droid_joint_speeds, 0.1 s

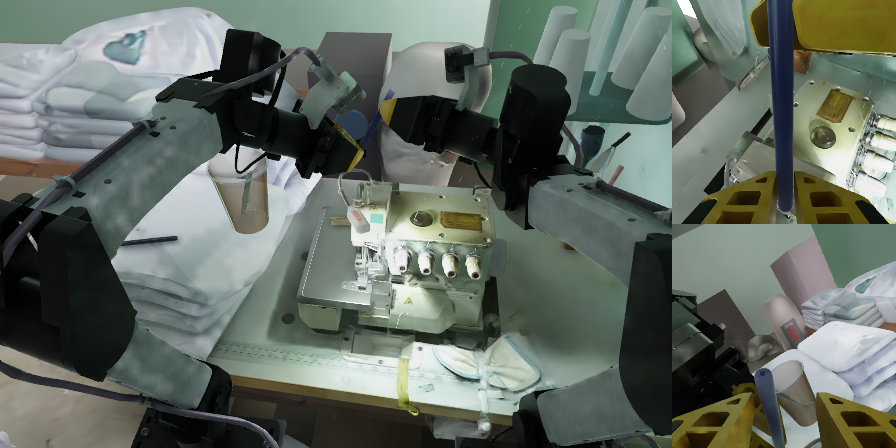R joints 13 72 48 29 -50 32, 327 -16 371, 45 89 7, 80 -37 -47, 33. L joints -14 73 71 -39 40 29, 304 39 316, 41 -76 -51, -88 -47 0, 8. Camera -252 -19 699, 72 12 -68, 11 -99 -5

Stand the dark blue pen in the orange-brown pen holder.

[-0.02, 0.01, -0.02, 0.02, -0.04, 0.02, 0.64, 0.00, 0.00, 0.00, 0.00, 0.00, 0.00, 1.00]
